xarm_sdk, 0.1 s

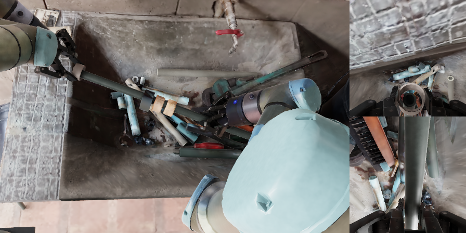R 346 -207 160, 18 49 -85, -94 34 0, 23. L 471 143 196, -22 -61 -76, 94 -34 0, 42. Camera 6 -3 989, 38 -13 -91, -5 -99 12
right.set_servo_cartesian([346.2, -207.4, 159.8, -179.9, 31.5, -110.0])
right.set_gripper_position(220)
left.set_servo_cartesian([471.2, 143.0, 195.7, -179.8, 40.1, 70.3])
left.set_gripper_position(412)

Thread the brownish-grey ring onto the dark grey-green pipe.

right.set_servo_cartesian([346.1, -207.4, 159.8, -179.9, 31.6, -110.0])
right.set_gripper_position(0)
left.set_servo_cartesian([459.3, 114.8, 192.4, -179.6, 40.1, 70.5])
left.set_gripper_position(24)
